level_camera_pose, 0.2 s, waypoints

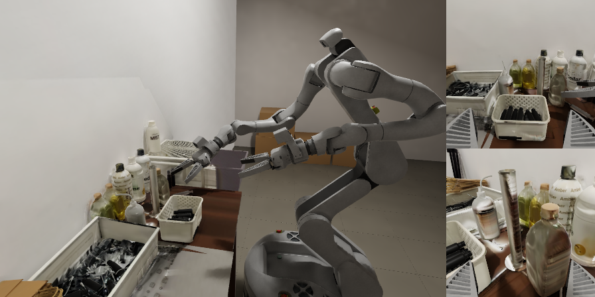R -204 568 1170, -68 45 -58, -62 6 78, 119. L 73 421 942, -93 36 10, 12 2 99, 119. Camera 708, 0 34 94, 100 0 0
R449642543432545442438506578119 L518605485407536510512502599119

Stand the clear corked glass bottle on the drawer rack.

R442641548432549445438501578119
